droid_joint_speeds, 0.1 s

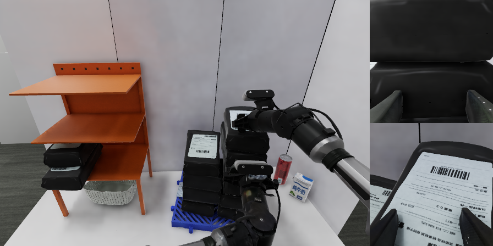R joints 12 85 -92 -8 37 8, 456 -232 407, 89 11 -45, 12 -99 1, 55. L joints -69 145 -141 -89 -60 92, 366 -223 304, 98 -21 -2, -21 -98 -3, 58. Camera -90 -22 683, 89 -2 -45, -3 -100 -1

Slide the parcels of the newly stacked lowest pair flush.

[0.03, -0.03, 0.01, -0.06, 0.01, 0.07, 0.45, 0.03, -0.13, 0.29, 0.16, 0.06, -0.19, 0.42]
